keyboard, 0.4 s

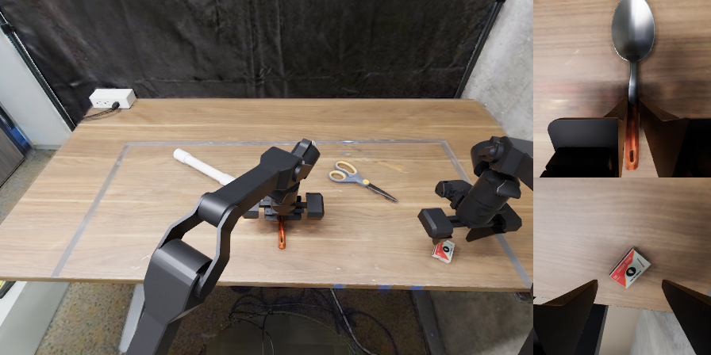R 404 576 344, -1 100 -3, 99 2 10, 75. L 27 616 435, -2 97 24, 100 2 -2, 10. Camera 632, -1 73 68, 100 2 0

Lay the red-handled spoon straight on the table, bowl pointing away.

L> z19
